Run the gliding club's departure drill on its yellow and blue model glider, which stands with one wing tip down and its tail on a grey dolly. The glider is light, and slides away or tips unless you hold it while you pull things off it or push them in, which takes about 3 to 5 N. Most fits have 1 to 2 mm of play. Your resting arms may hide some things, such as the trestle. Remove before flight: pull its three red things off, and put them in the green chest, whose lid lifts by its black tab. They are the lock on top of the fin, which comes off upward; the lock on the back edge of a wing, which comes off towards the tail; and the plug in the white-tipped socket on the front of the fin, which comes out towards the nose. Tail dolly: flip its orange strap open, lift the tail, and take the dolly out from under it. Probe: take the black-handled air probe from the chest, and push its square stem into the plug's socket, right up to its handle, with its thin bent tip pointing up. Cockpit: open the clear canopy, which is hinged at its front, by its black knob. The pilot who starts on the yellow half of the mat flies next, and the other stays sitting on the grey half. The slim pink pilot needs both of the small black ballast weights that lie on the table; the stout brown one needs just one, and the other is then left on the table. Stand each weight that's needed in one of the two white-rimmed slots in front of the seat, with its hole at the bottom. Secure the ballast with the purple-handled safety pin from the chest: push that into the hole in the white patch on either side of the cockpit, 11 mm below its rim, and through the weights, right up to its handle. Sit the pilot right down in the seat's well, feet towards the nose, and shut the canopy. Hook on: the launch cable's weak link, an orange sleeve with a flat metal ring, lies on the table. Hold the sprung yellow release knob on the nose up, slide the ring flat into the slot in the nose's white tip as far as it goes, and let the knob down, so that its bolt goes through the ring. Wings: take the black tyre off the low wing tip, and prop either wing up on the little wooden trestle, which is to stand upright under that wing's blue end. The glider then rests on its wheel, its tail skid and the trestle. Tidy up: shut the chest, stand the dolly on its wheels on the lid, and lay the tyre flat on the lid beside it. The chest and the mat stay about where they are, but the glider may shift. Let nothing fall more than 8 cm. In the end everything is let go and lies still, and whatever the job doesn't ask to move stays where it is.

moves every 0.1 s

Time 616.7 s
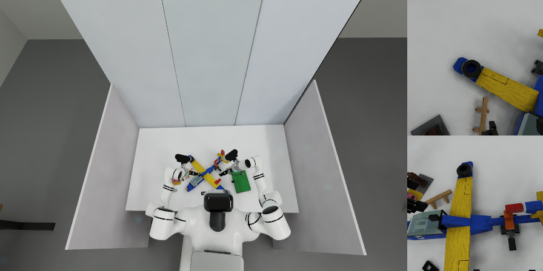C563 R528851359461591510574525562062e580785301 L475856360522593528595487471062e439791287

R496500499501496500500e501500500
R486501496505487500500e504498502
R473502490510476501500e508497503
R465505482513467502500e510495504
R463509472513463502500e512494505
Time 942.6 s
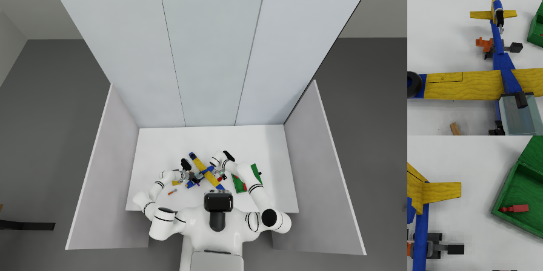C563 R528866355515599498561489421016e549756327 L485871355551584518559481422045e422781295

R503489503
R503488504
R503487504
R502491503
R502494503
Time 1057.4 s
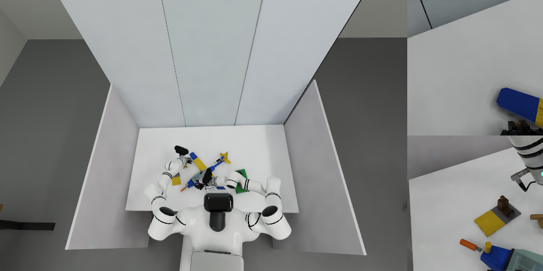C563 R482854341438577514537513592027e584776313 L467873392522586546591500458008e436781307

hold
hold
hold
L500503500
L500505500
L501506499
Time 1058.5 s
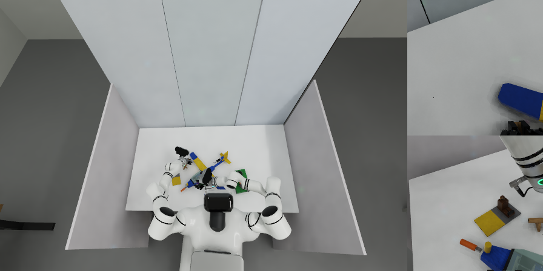C563 R482854341438577514537513592027e584776313 L467878392521587545590500457009e438781308

L502501501
L501500501500500500514
L501500500500500500510
L501500500500500500507
hold
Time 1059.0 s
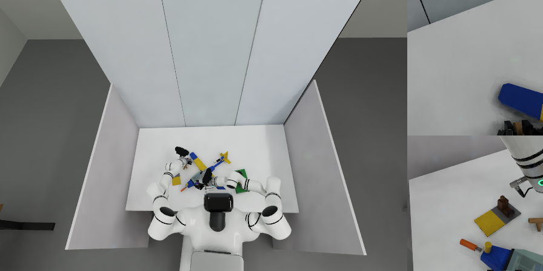C563 R482854341438577514537513592027e584776313 L467878392521587545590500457018e439781308

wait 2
L500498500
L500496499
L498494497
L495493495
L495493495
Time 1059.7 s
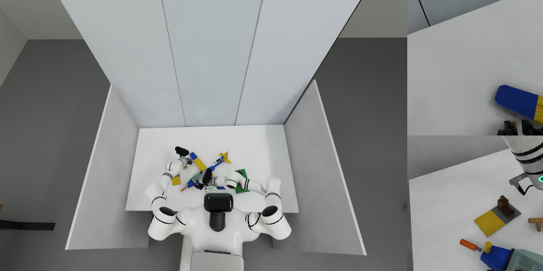C563 R482854341438577514537513592027e584776313 L467875391522586545590500457018e436782306

L495494495
L496496496
L497498498
L497500499
L497501499
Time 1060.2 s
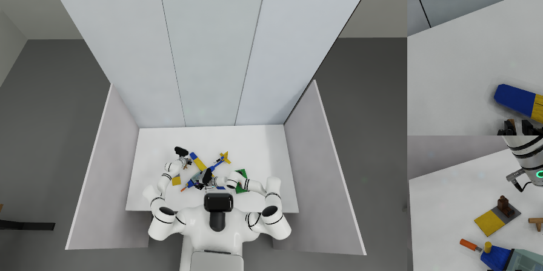C563 R482854341438577514537513592027e584776312 L467873390521587545590500457018e434782305

L498501499
L498500500
hold
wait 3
R503493498e505502496
R513476495e517503489
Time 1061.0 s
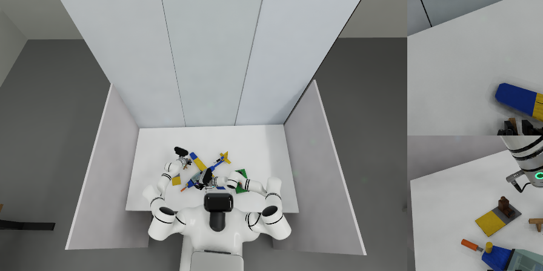C563 R483851340438577514537513592027e585776311 L466873390521587545590500457018e434782305

R524464495e525503483
R525471498e522502485
R515490499e511501492
R504500498
hold
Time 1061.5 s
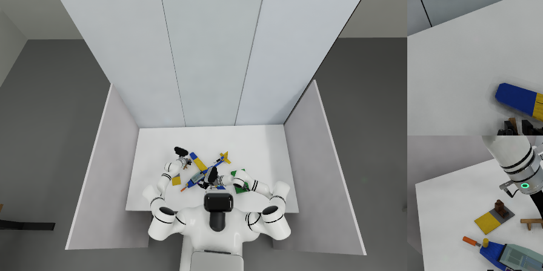C563 R490842339438577514537513592027e592777307 L466873390521587545590500457018e433782305

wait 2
L503497498499501500500e498499501
L511490492497505499500e493495503
L521480484494511498500e487490505
L527473471491516499500e483486507
L529471456489520500500e481483507
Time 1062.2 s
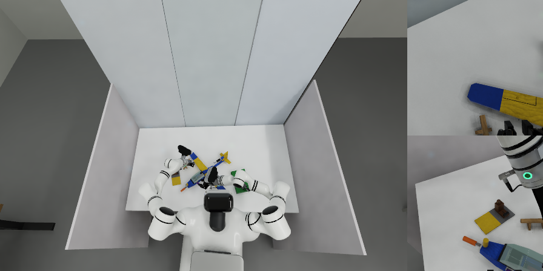C563 R490842339438577514537513592027e592777307 L475865380529590531581493442018e429777307

L525473444488522501500e481482506
L515477439487521503500e482482505
L507483446489518503500e487485504
L502489465493512502500e492490502
L499496486498505501500e496496501
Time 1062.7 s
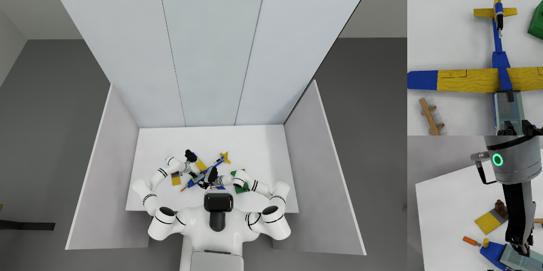C563 R490842339438577514537513592027e592777307 L481856355531595505561484423018e422770309

L500499498
hold
hold
hold
L500502500500500500509
L501503500500500500509
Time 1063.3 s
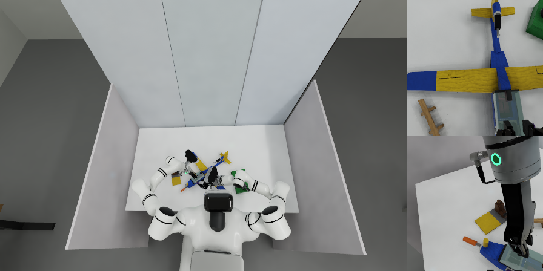C563 R490842339438577514537513592027e592777307 L481856355531595505561484422023e422770309

L501505500500499500519
L502506500500500500515
L502507500500500500522
L502507500500500500515
L503508500500500500511
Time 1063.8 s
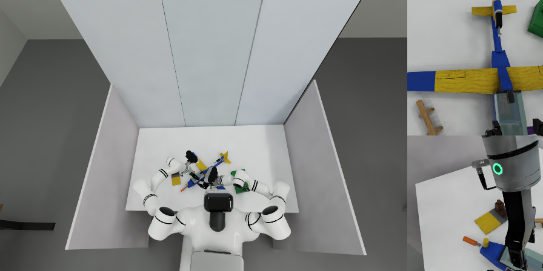C563 R490842339438577514537513592027e592777307 L482858356532595505561484422053e423771309

L503510500499500500505
L504512500
L505511501
L505507500
L503506500
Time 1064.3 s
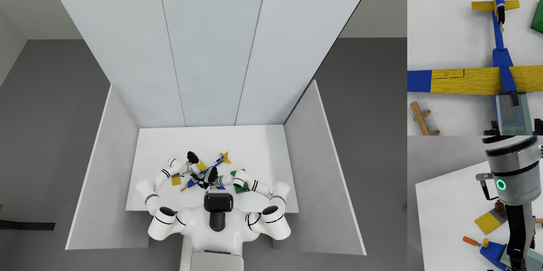C563 R490842339438577514537513592027e592777307 L483863356532595505561483422056e426773309

L503508501
L503508501
L503505500
L502504500
L502505500
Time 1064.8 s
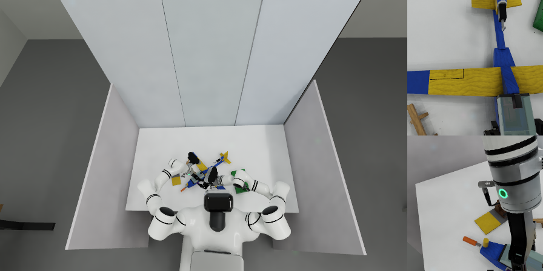C563 R490842339438577514537513592027e592777307 L484866356532595505561483422056e427774309

L502506500
L502504500
L502504501
L502504501
L502504500
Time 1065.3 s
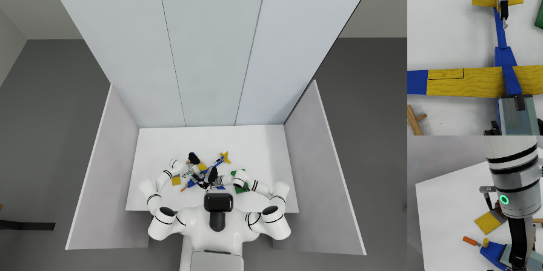C563 R490842339438577514537513592027e592777307 L485868356532595505561483423056e429775309

L502504500
L502504500
L502503501
L502503501
L502503500
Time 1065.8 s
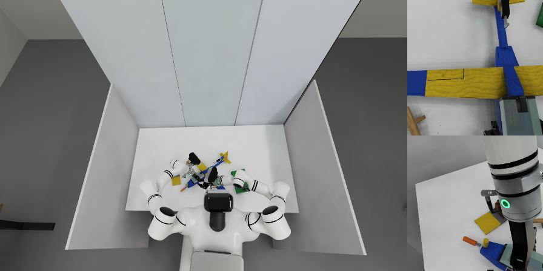C563 R490842339438577514537513592027e592777307 L485870356532595505561483422056e430776310

L501503500
L501503500
L502503500
L503504500
L502504500
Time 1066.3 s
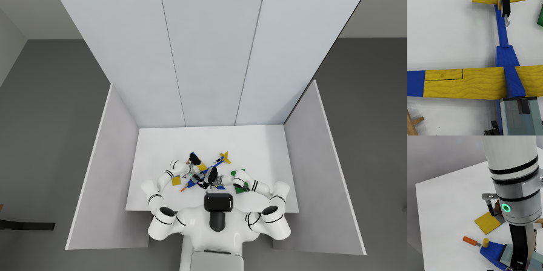C563 R490842339438577514537513592027e592777307 L486871356532595505561483423056e431776310

L501502500
L501502500
L501502501
L501502500501500500460
L501501500501500500460
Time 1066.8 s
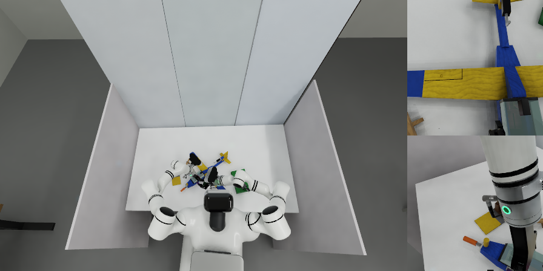C563 R490842339438577514537513592027e592777307 L486872356532595505561484422044e431777309

L501501499500500500460
L500501500500500500460
L500500500500500500460
hold
L501501499
L501501500
L500500500
R514493501e513496495
R539481500e535489487
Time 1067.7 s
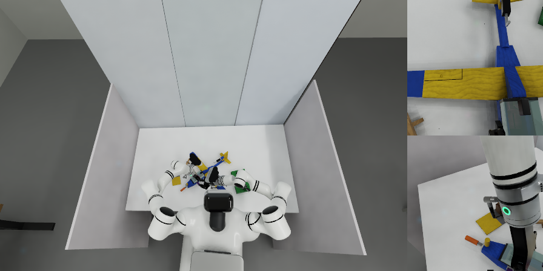C563 R493839338437577514536513592027e594777306 L486872356532595505561484422044e431777309

R548480499e540485484
R531493499e524490490
R510500499
hold
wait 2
L501500498504500503490
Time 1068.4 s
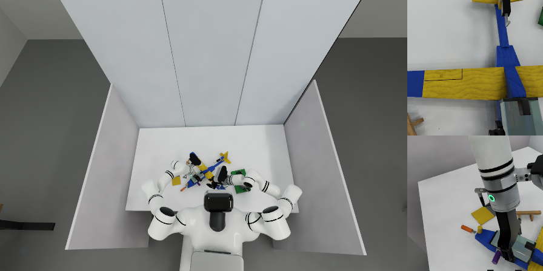C563 R503836338438577514537513592027e603773302 L486872356531595506561485423044e431777309

L502500497507501506490
L502501495510502508490
L502501494512501509490
L499500492508499506490
L496501490502498502490
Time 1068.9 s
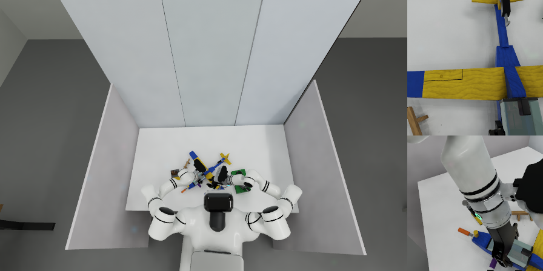C563 R503836338438577514537513592027e603773302 L487872354520596521563504422044e429780303

L494501489500496501490
L494501490500495501490
L495501492
L496501493499498500490
L495501492499497500490
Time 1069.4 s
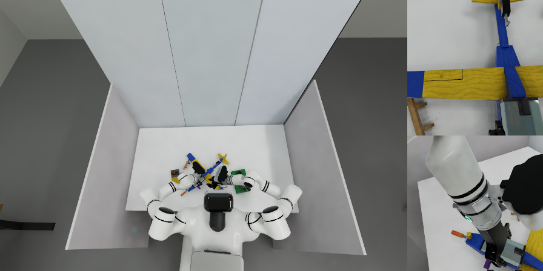C563 R503835338438577514537513592027e603773302 L485872350519596523567504426044e428782300

L495501492499496500490
L495501493499497501490
L495501493500497501490
L495501493
L496501494499498500490
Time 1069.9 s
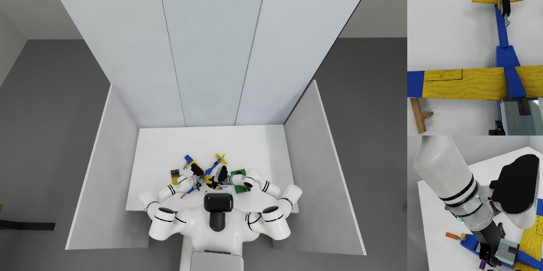C563 R503835338438577514537513592027e603773302 L484872348517596524571505430044e427783296

L497501495
L497501495499498501490
L497501495
L497501495500498500490
L497501494
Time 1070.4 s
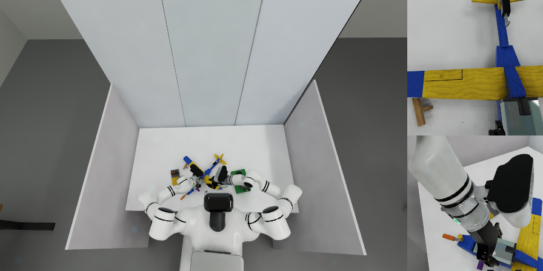C563 R503835338438577514537513592027e603773302 L483872346517596524573504432044e427784295

L497501494499498500490
L497501495
L497501496
L496501496498498499490
L495501496496497497490
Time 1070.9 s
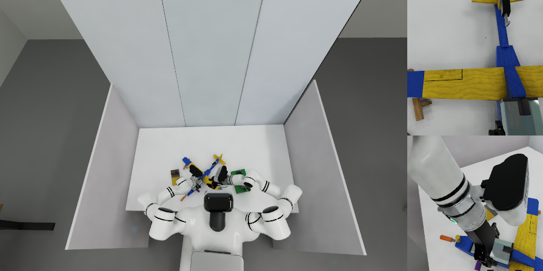C563 R503835338438577514537513592028e603773302 L482872345518596523575502434044e426784294

L495501497496498496490
L496501498497498498490
L496501499497498498490
L496501499496499497490
L496501499497499498490
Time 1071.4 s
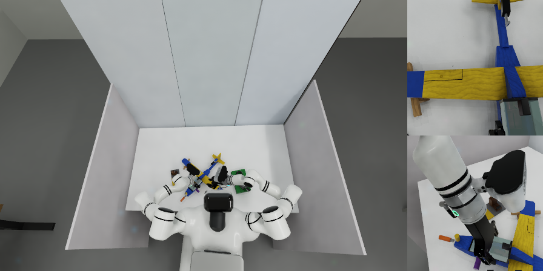C563 R503835338438577514537513592028e603773302 L482872345523596518576494435044e423782294

L497501499
L498501499
L498501499
L498501499
L498501499
L498500499
L498500499
L498500499
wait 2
L499500500500500500517
L500500500500500500517
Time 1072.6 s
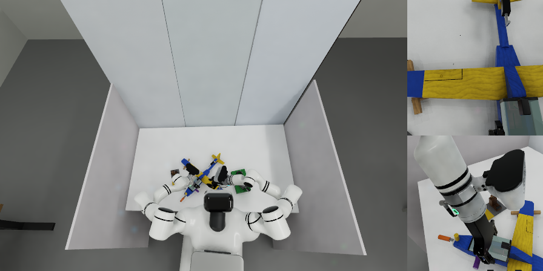C563 R503835338438577514537513592028e603773302 L481872344523596517576494436051e423781294

L500500500500500500514
L503499502
L503499502
L502499501
hold
L501497500
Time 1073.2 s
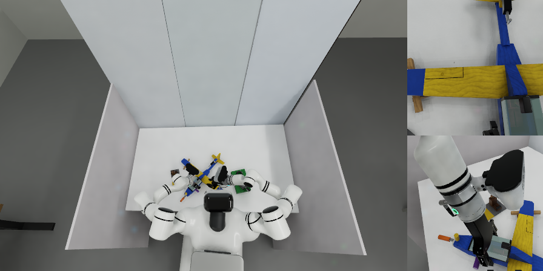C563 R503835338438577514537513592028e603773302 L481872344523596517576494436059e423781294

L500495499
L498492499
L497490498
L497490498
L497490498
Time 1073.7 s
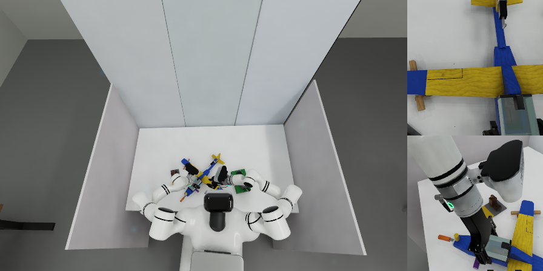C563 R503835338438577514537513592028e603773302 L480868344523596517576494435059e421780294

L497493499
L499496500
hold
hold
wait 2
L499497500
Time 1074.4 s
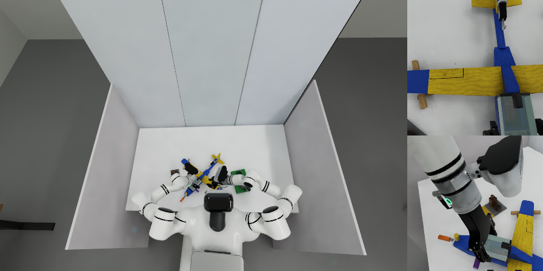C563 R503835338438577514537513592028e603773302 L479866343523596517576494436059e420779294

L499494499
L499490499
L499488499
L498488500
L498488500
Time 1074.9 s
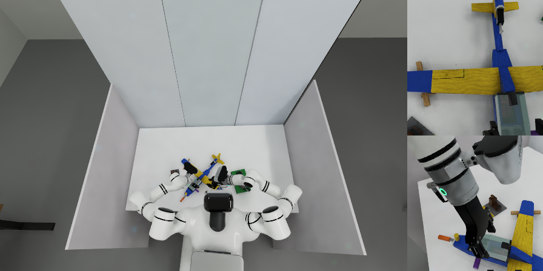C563 R503835338438577514537513592028e603773302 L479861343523596517576493436059e418778294

L499491500
L500495500
L500498500
hold
hold
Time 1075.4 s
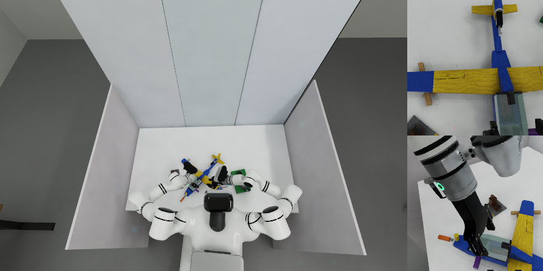C563 R503835338438577514537513592028e603773302 L478859343523596517576493436059e417777295

hold
hold
hold
hold
hold
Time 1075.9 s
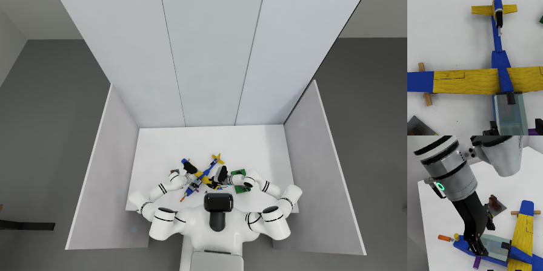C563 R503835338438577514537513592028e603773302 L478859343523596517576493436059e418777295

hold
hold
hold
hold
hold
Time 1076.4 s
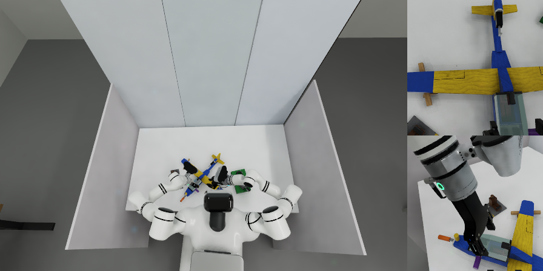C563 R503835338438577514537513592028e603773302 L478859343523596517576494436059e417777295

done
